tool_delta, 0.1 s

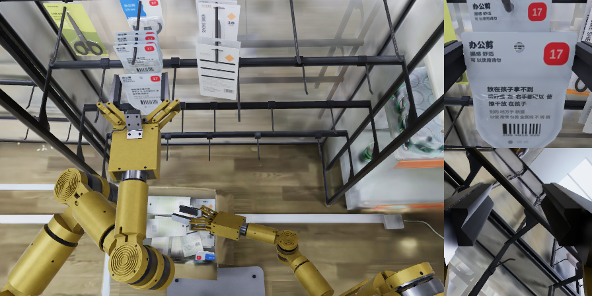R -162 1313 251, -94 20 27, -33 -71 -63, 43. L -171 690 411, -5 17 98, 100 1 5, 83. Camera 1909, -1 94 35, 100 1 0

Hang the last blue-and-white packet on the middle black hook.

R500500500500500500501 L541489493500501498488
